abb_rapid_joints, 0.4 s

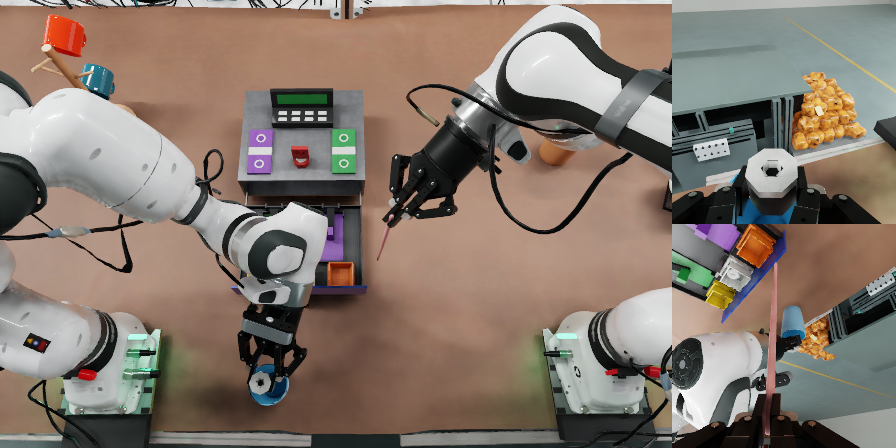R joints 9 -27 34 -138 68 101 67, 157 -62 385, -49 59 -65, -77 -64 0, 7. L joints -23 23 -50 -141 -32 114 146, -82 173 133, -82 29 -49, 32 95 2, 40. Camera -99 22 1033, 36 1 -93, 0 -100 -1
T_ROB_R: MoveAbsJ [8.8,-27.3,34.0,-137.9,68.0,100.8,67.1], vmax, fine, tool0;
T_ROB_R: g_MoveTo 7.1;
T_ROB_L: MoveAbsJ [-22.6,22.5,-50.1,-141.3,-32.3,113.7,145.8], vmax, fine, tool0;
T_ROB_L: g_MoveTo 39.5;

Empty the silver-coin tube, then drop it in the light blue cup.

T_ROB_R: g_MoveTo 0.0;
T_ROB_L: MoveAbsJ [-22.7,25.0,-50.3,-140.2,-31.0,114.6,145.9], vmax, fine, tool0;
T_ROB_L: g_MoveTo 0.5;
